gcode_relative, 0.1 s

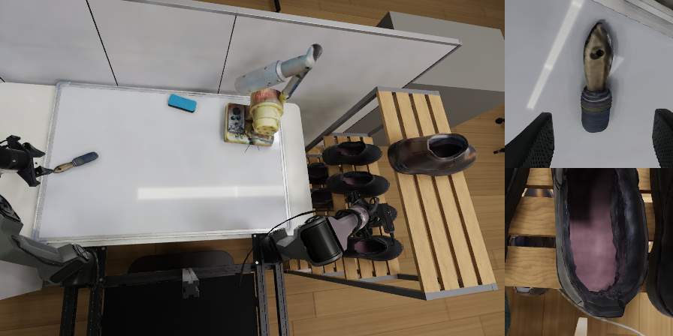R 76 -628 163, 2 -53 -85, -100 -5 1, 94. L 310 424 105, 18 -33 -92, 89 45 1, 55. Camera 2 7 1057, 27 -25 -93, -9 -97 24

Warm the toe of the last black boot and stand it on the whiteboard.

T1 G91 G1 X17.0 Y4.3 Z6.8 A-0.9 B-2.6 C-1.5 S94.4
T2 G91 G1 X0.0 Y0.0 Z0.0 A0.0 B0.0 C0.0 S55.5
